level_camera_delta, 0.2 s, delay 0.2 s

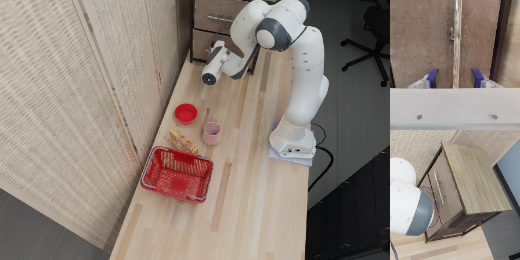R 142 1071 1139, 26 34 90, -8 94 -34, 50. Camera 1226, 0 85 53, 100 0 0

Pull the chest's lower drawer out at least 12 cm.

R503511516501500502499
